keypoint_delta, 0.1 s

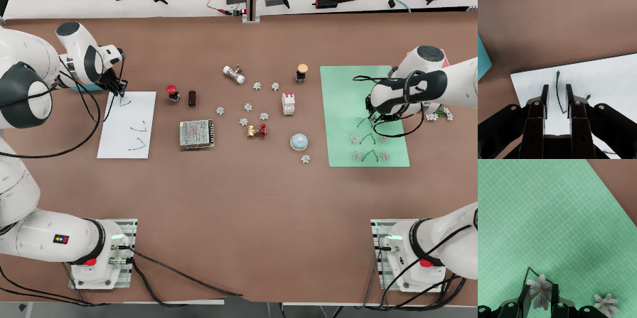R 487 989 502, 0 100 -3, 74 -1 -67, 24. L -517 998 632, 0 100 -1, 98 0 -18, 23. Camera 1032, -3 94 33, 100 3 0

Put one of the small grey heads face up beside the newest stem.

R534512495521500491480502519 L500500500496500501504500499
